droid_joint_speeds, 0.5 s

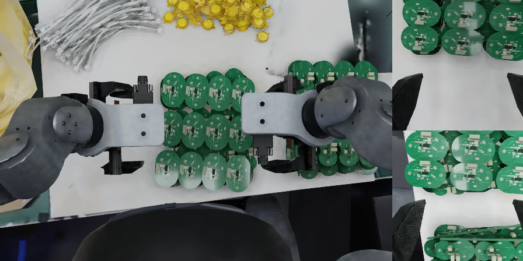R joints -40 -70 42 -39 32 56 45, 189 -102 73, 0 44 -90, 100 -8 -3, 82. L joints -47 63 -47 -44 -19 62 -48, 203 67 76, 8 -44 -90, -99 4 -11, 82. Camera 100 -2 726, 15 -1 -99, -6 -100 0

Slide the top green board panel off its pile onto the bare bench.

[-0.06, 0.02, 0.05, 0.03, -0.03, 0.00, 0.06, 0.00, -0.05, -0.04, -0.06, 0.03, 0.03, 0.01, -0.01, 0.00]
